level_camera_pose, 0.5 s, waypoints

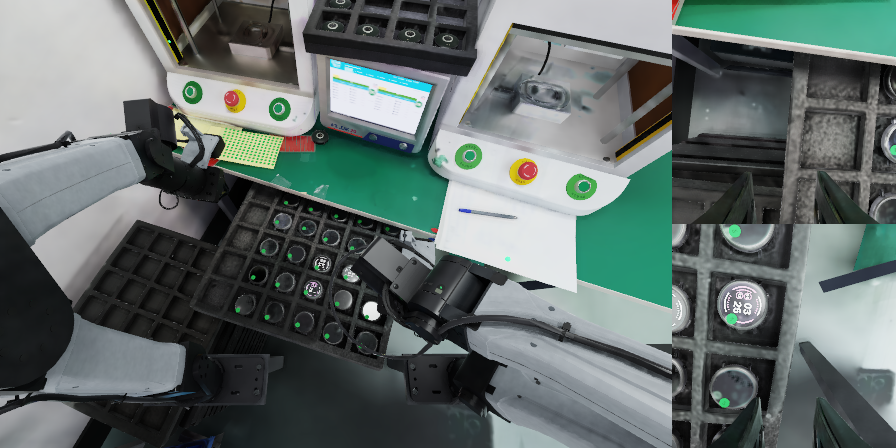R 130 518 94, 10 96 25, 99 -6 -16, 27. L -262 507 319, 10 92 38, 98 -3 -19, 31. Camera 569, 0 91 42, 100 0 0
R532629273510596525599494484027 L435627330510592538598497481031

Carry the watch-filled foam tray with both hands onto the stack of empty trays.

R534647268512592537596499471027 L438647331515590541596496473031
